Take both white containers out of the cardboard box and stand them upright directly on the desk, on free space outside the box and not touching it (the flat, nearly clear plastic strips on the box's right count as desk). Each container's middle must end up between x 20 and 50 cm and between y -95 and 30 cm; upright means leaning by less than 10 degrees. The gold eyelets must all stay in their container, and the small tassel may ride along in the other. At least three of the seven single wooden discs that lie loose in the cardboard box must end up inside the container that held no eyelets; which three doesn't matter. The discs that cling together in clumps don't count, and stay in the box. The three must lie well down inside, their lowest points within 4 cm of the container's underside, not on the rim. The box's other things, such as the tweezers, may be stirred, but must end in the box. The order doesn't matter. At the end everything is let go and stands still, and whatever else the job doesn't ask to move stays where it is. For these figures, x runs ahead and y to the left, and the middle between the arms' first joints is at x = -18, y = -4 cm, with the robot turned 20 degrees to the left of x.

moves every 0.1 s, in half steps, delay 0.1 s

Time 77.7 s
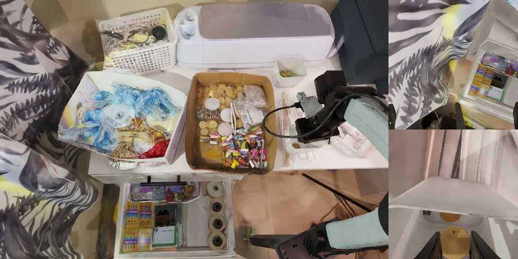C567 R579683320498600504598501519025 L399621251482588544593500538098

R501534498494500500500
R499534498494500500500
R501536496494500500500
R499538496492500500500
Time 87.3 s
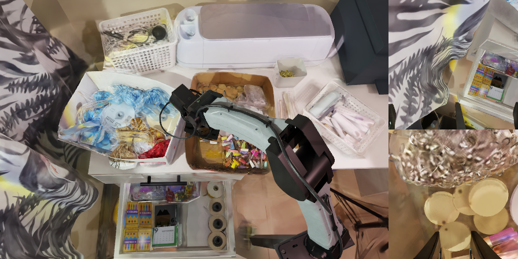C567 R504697332505598520597501474026 L399621251482588544593500538098

R505506497498500499495
R505506497498500499507
R505506497
R505506497
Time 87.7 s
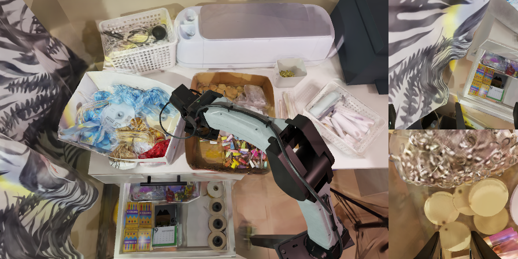C567 R504697332505598520597501474025 L399621251482588544593500538098

R505504497
R505506497
R505506497
R505506497
R505506497
R505506497
R503482497
R503458497
R502412499498498499500
R502366499496496499500
R521330498
R528362492
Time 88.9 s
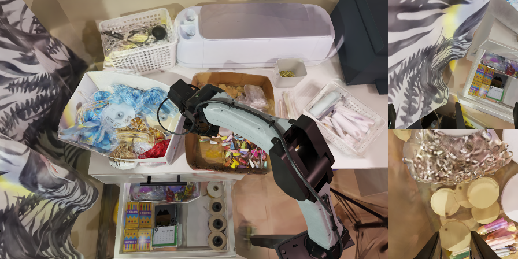C567 R503690333505598520597500474025 L399621251482588544593500538098

R557360478494494500500
R578382478493492502500
R590392479496490505500
R597408476495490509500
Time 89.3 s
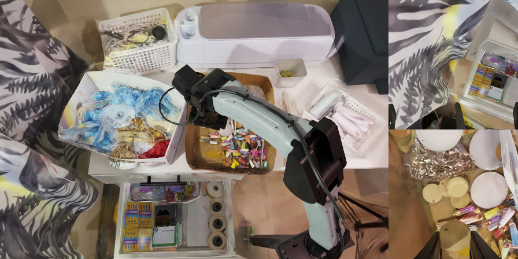C567 R510678332507598518597497476026 L399621251482588544593500538098

R571434472494490506500
R565452474493488508500
R567464472493488508500
R578464470495488511500
